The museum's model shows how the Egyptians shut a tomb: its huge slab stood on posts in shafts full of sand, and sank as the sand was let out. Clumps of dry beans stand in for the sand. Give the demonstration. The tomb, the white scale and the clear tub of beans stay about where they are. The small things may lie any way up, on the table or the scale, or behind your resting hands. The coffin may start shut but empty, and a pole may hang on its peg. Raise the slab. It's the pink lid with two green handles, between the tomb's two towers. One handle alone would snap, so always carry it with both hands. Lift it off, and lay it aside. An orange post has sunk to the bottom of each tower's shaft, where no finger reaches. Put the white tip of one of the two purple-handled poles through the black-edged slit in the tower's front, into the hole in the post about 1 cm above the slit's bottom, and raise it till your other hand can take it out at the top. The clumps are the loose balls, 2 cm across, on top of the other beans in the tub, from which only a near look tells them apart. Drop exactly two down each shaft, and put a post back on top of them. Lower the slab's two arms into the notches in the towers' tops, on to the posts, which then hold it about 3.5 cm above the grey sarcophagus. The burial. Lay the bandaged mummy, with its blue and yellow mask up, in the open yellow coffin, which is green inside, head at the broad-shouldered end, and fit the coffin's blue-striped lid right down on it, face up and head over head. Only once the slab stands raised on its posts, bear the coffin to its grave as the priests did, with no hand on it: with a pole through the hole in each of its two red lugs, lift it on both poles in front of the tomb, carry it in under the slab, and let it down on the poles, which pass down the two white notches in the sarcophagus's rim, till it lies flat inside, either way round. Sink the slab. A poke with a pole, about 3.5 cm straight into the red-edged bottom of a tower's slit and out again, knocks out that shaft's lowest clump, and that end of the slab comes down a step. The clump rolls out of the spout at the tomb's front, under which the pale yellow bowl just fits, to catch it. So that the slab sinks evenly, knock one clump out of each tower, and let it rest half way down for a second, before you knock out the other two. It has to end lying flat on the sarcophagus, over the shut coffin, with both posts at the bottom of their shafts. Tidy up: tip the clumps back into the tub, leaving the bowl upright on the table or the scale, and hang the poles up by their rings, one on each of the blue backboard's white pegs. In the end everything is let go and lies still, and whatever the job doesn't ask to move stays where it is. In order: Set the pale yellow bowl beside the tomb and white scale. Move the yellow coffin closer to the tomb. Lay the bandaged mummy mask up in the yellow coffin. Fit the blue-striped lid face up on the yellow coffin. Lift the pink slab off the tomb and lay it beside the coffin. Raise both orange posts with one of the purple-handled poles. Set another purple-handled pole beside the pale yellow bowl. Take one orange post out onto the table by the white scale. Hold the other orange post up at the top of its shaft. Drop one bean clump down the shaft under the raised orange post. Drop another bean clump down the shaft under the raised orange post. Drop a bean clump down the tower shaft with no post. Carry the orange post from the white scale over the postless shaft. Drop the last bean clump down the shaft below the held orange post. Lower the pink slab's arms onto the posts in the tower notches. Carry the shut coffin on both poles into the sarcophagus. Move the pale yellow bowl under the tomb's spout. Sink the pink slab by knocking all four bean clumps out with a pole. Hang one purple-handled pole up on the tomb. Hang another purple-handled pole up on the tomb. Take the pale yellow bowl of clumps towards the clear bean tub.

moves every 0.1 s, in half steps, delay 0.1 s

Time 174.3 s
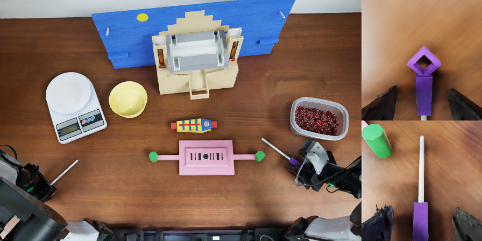C570 R581721297445567550565497576056 L399722276498600495427502568058

hold
hold
hold
R500500500501500498460 L500500500500500500460
R500500500501500498460 L500500500500498500460
R500500500500500500465 L500500500500498500463
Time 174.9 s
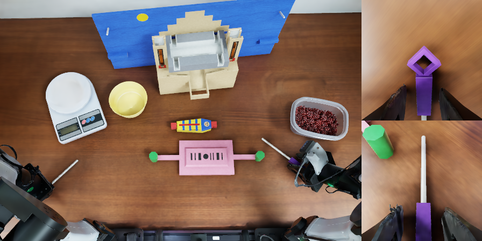C570 R580721296445567550566499575027 L399722276498600495427502569028

R504498502501500498483 L500500500500500500481
R503498503501500498488 L500500500500498500488
R503498503501498498488 L500500500500498500488
R504498502501500498488 L500500500500500500488
R502488501 L500490500
R500476500 L500478500
R499450497 L497452501
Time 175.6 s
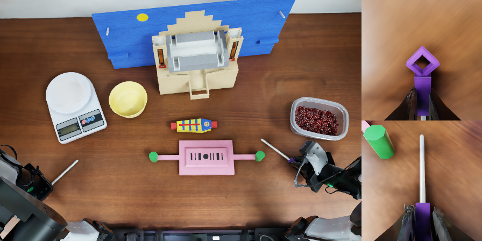C570 R580721296445567549566499575014 L399722275498600495427502569013

R499430497 L494428504
R504418502507500494490 L500420530507504509490
R510414506508498492490 L518426551510510513490
R499416508504498491490 L563450572510520508490
R492420510502500490490 L593468589508526508490
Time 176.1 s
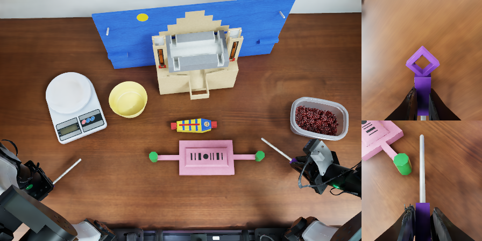C570 R577706293443567548566502575014 L406713278500600492432505574013

R444440520483506484490 L611480596508526506490
R401462528465514479490 L623486589506524502490
R374476532458534480490 L625490585504520502490
R374488527454558485490 L626490587504520500490
R378496527464578493490 L624490593506520500490
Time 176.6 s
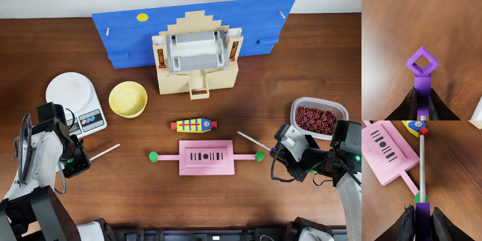C570 R557697298449576539559498581014 L429713293496600494452504588013

R378498533475590498490 L624488597506520500490
R378490542491598511490 L595496579506514500490
R380488547501602524490 L565506557507506499490
R388492551500600546490 L532516533507500499490
R395492554503596560490 L519518527507498499490
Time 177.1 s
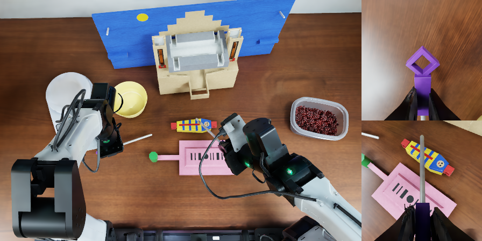C570 R519693303456573552583511554014 L448717306495600494465503594013

R402494548497584575490 L513522516
R405502540491572583490 L512528507
R415506536483560588490 L512526498
R419508533476546589490 L510520496
R450516542476534563490 L510508498
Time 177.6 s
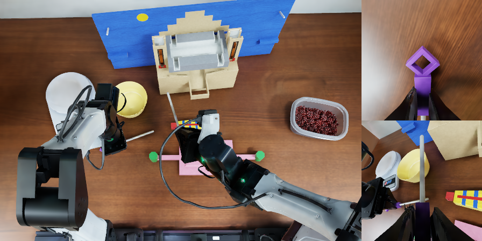C570 R494690311443545569578557527014 L448721308495600497464501593013

R474522552479524541490 L512502498
R488512564489518521490 L512500498
R487490577498512514490 L512500498
R490480570502508510490 L511500500
R490480554504504506490 L509500499
